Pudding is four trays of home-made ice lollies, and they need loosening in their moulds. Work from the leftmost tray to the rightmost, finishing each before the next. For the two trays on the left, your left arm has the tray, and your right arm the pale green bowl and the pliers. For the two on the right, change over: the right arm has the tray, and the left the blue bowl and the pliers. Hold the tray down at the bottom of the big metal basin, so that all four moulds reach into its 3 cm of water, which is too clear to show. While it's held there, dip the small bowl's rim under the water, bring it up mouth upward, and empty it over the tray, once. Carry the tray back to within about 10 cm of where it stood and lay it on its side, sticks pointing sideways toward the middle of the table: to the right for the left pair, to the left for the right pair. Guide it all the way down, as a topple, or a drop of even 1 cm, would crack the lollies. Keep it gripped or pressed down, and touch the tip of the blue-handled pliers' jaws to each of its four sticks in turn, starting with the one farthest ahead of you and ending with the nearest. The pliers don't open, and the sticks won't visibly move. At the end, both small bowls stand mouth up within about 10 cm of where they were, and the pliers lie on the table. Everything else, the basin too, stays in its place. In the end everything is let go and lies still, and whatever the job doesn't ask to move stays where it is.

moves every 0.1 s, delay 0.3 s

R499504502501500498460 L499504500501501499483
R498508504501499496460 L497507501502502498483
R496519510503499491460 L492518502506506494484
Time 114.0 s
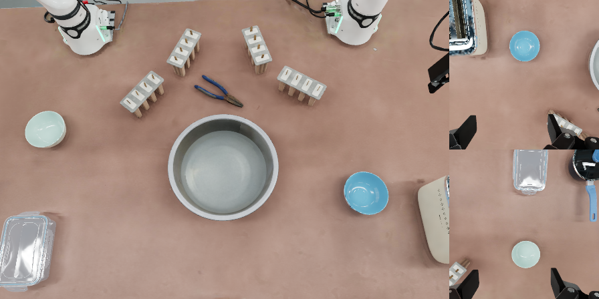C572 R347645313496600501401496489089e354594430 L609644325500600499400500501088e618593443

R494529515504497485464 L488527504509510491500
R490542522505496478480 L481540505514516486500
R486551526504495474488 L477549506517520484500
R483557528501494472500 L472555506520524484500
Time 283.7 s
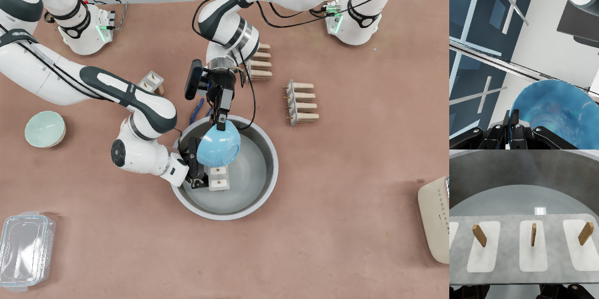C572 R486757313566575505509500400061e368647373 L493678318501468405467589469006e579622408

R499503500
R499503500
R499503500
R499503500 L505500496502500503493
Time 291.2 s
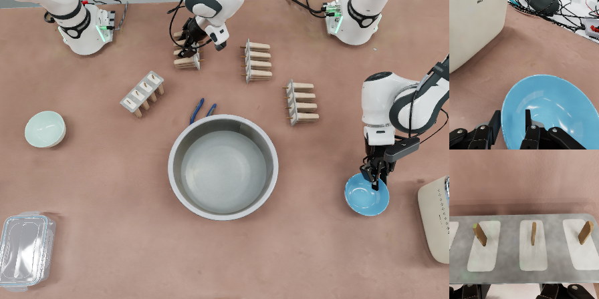C572 R449753433439579500505504400061e405615420 L617750299519567428413478457034e652619405

R496502496497501480490 L450458524509524480533
R495502496498501477490 L437461525510526479520
R494501497498500476490 L429463526511527480507
R493501497498500476490 L425466532511523484500
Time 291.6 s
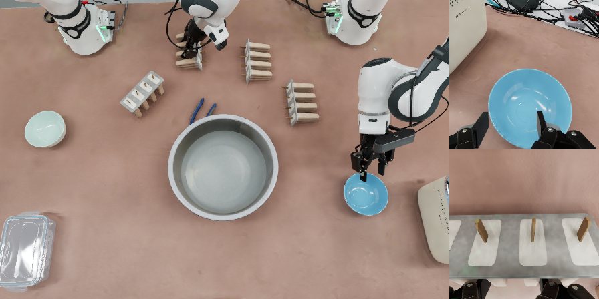C572 R451756434447585500505503400061e403613421 L607741304515570430405490470070e646612411

R492501497499500476490 L425469536511520487500
R492500498499500477490 L428474542511514492500
R491500498499501478490 L430478546512510495500
R491500498499501480490 L433483550512505498500
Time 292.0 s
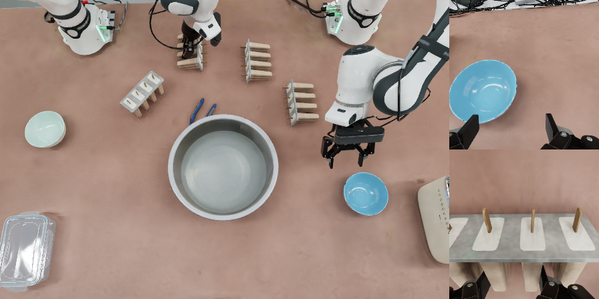C572 R452757433467594500505502400061e394606425 L583735310508578438400509499084e635606413

R491500498500501481490 L436486552512502499500
R490500498500501484490 L438490555512499500500e469490516
R490500498500501486490 L438493557512497501500e471493511
R490501498500501489490 L439497557512496502500
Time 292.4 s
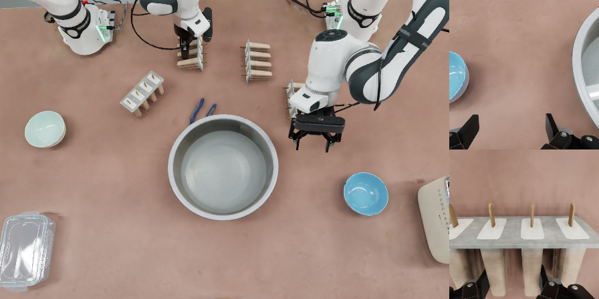C572 R453758433487599500506501400061e388601429 L558731323502586450402510514084e627604415

R489501498499501492490 L438497556511495502500
R489502498499501494490 L435499554511495504500
R489503498499501496490 L431503554511495505500
R489504498499501497490 L428509553510496506500
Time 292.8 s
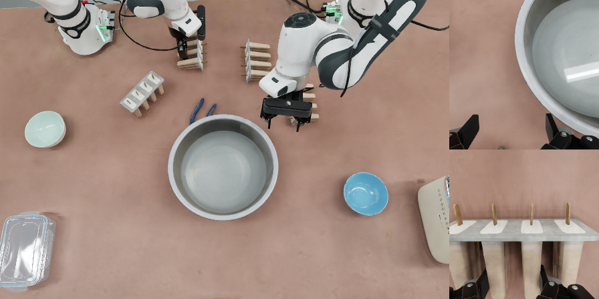C572 R454758433501600502506502400061e385600431 L535731344500593464402506516084e620604415

R488505498 L426513552509497506500e466520477
R488505498 L424518546505501506500e458523477
R488505499 L423522540502505505500
R487505499 L423524529496510504500
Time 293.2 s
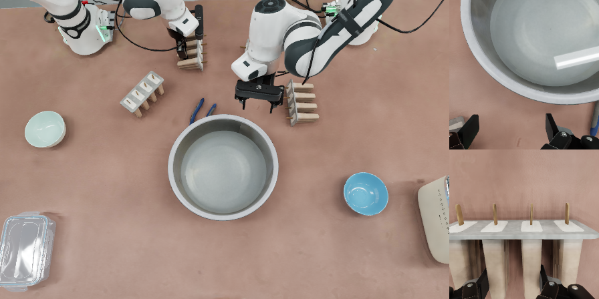C572 R454758433505600502507501400061e385600431 L514733361495596472402500519084e612607410

R487505499 L422525520491514504500
R487505499 L431523511489514503500
R487505499 L439520505489513503500
R487505499 L454511498491509503500
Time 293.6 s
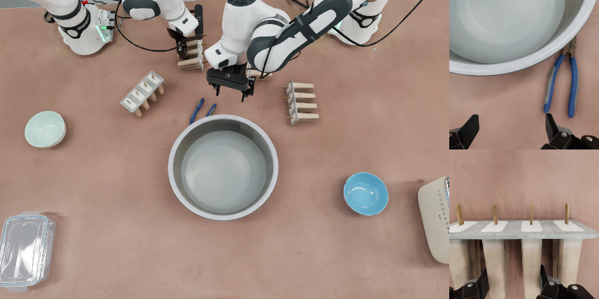C572 R454758433505600501507501400061e385600431 L495740372489596474405497530084e602614404

R487505499 L466504493492505503500
R487505499 L479496490494501502500
R487505499 L487492489496499502500
R487505499 L491489490496498502500
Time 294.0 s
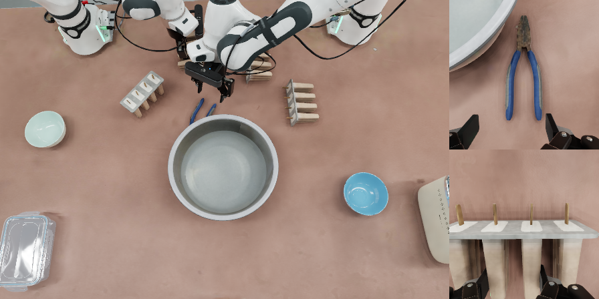C572 R454758433505600501507501400061e385600431 L479748377483593468411499546084e590623400

R487505499 L492488491496498502500e495492510
R487505499 L493489493497498502500
R487505499 L493489494497498502500
R487505499 L494489495497498502500
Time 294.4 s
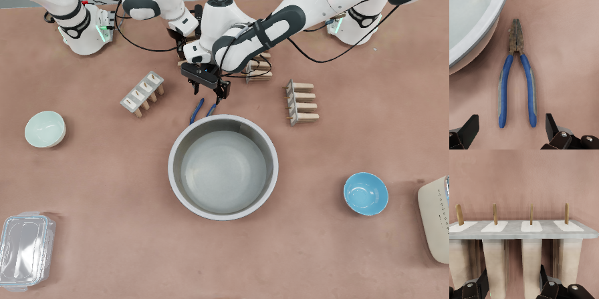C572 R454758433505600501507501400061e385600431 L477749376482593467412500548084e588625399

R487505499 L496490497498498502500
R487505499 L499492498
R487505499 L502494499
R487505499 L504497500
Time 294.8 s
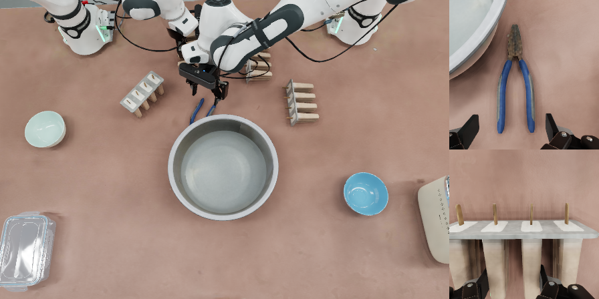C572 R454758433505600501507501400061e385600431 L475748375482592466412500547084e587625399

R487505499 L504501502
R487505499 L505503504
R487505499 L505504505
R487505499 L504503504
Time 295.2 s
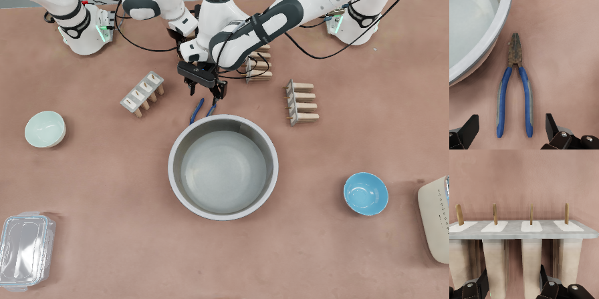C572 R454758433505600501507501400061e385600431 L474746373481591463411500546084e587624401

R487505499 L502501502
R487505499
R487505499
R487505499
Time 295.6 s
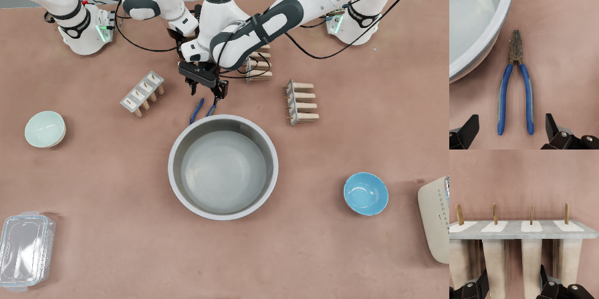C572 R454758433505600501507501400061e385600431 L475747374481591464411500546084e587623401

R487505499 L500502498
R488505499 L499504497
R489505499 L497512493
R490505500 L494519490
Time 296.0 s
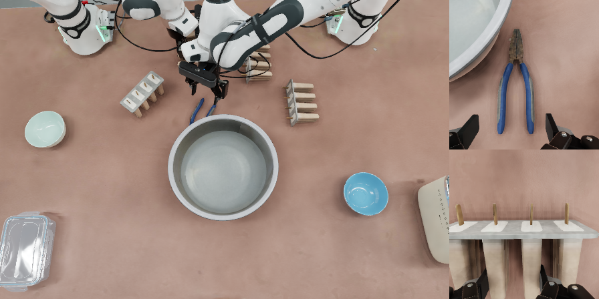C572 R454758433505600501507501400061e385600431 L475747374481592464411500545084e587624401

R492505500 L490527488
R494505500500501500490 L485533487
R496505500 L481535488
R498505500 L480536489
R499505500 L481533491
